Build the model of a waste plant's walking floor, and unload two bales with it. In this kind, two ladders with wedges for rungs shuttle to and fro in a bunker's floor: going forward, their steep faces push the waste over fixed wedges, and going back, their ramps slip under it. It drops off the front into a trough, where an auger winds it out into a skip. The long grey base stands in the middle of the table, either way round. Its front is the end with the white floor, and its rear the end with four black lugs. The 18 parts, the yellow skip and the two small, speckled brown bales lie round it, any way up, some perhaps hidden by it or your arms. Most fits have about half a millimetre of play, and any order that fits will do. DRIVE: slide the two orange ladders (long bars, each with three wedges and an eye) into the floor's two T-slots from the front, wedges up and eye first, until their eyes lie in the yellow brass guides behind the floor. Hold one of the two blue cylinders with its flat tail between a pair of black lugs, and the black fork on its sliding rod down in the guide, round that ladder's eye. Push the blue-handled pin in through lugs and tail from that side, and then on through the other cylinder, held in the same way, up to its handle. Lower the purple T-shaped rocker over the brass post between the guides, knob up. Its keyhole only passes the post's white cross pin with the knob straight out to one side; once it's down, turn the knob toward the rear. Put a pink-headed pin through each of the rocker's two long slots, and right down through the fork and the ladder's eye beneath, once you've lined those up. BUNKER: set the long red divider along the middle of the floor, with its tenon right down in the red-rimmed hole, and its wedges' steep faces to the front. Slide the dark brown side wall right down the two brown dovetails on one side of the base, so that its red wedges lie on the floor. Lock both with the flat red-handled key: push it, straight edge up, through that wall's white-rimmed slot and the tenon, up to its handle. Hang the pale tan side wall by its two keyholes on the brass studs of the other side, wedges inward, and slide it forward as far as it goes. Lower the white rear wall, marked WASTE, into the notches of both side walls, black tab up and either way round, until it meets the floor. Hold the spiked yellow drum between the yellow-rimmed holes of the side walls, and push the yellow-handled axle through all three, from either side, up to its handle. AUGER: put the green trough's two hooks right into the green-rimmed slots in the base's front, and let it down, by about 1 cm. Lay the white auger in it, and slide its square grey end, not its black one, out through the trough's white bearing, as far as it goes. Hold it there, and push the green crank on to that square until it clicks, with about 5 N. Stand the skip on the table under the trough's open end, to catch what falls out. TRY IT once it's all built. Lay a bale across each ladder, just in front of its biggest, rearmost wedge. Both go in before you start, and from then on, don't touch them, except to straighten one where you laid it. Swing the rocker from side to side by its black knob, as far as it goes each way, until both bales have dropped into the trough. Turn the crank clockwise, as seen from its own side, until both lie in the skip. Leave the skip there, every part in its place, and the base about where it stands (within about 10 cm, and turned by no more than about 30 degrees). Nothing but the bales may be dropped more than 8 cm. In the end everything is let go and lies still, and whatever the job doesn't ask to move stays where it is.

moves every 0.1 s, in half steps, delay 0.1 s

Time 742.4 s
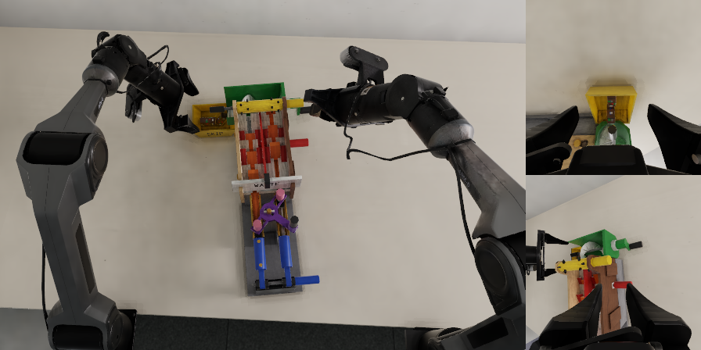C568 R524669354456580540587549499029 L458701373546589501496501600089

R501492488515484485500
R502496492507490490500
R502498496504494494500
R502500496504496496500
